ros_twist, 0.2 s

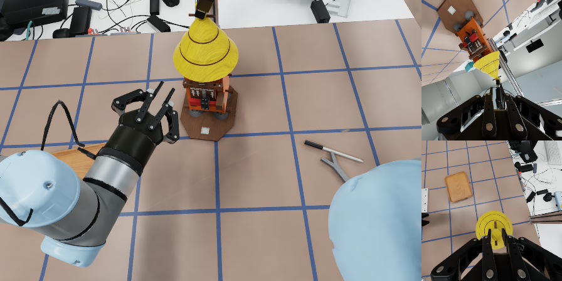R 680 10 386, 6 34 -94, 98 -18 0, 29. L 480 87 364, 92 -37 -11, 37 78 49, 21. Camera 166 -19 798, 42 4 -91, -3 -100 -5

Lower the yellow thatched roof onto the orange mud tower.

right_twist: {linear: {x: 0.002, y: -0.002, z: -0.003}, angular: {x: 0.00, y: 0.00, z: 0.00}}
right_gripper: {position: 0.035}
left_twist: {linear: {x: 0.000, y: 0.000, z: 0.000}, angular: {x: 0.00, y: 0.00, z: 0.00}}
left_gripper: {position: 0.021}
